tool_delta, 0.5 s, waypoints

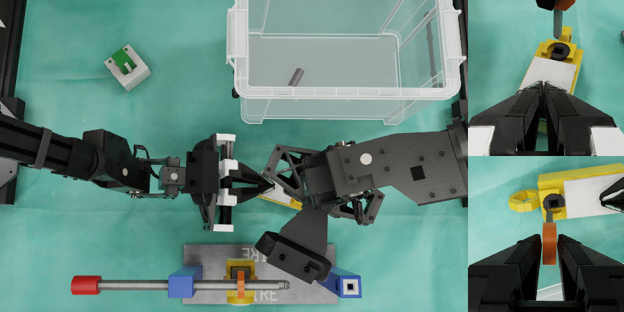R 111 589 61, 1 100 2, -90 0 44, 9. L 47 642 72, 95 30 -2, -2 -1 -100, 0. Camera 687, -1 98 19, 100 1 0

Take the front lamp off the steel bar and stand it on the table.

R513417407493503394491 L579529400486479488530
